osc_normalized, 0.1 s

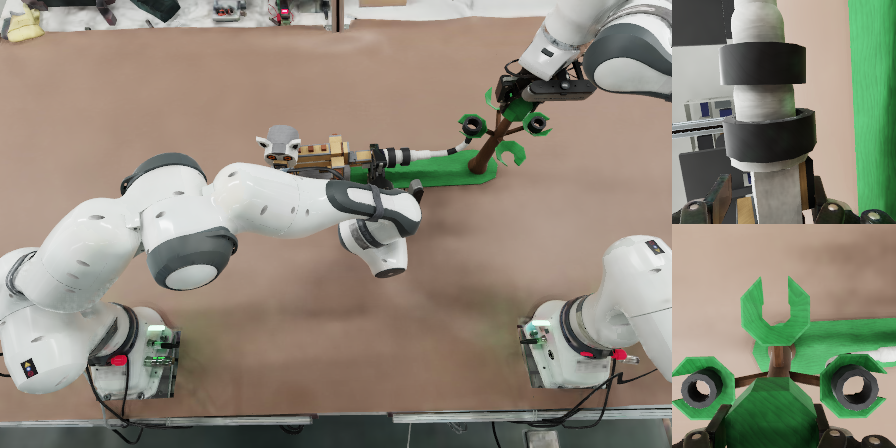R 458 -387 280, -1 0 -100, -2 100 0, 59. L 448 -76 93, 97 8 -25, -25 5 -97, 57. Camera -94 18 1032, 35 1 -94, -1 -100 -1

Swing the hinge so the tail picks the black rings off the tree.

[0.000, 0.000, 0.000, 0.000, 0.001, 0.010, 0.57, 0.000, 0.000, -0.003, 0.000, 0.000, 0.000, -0.30]
